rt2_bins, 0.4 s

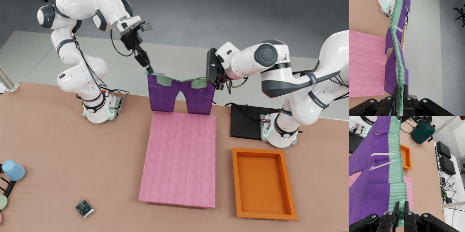R 81 -159 528, 48 59 -65, 79 4 61, 12. L 67 97 519, -46 -40 -79, -85 -7 53, 12. Camera 854 64 1334, -57 -9 -82, -16 99 0

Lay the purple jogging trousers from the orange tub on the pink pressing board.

0 175 130 77 127 140 128 255 175 130 78 128 127 128 255
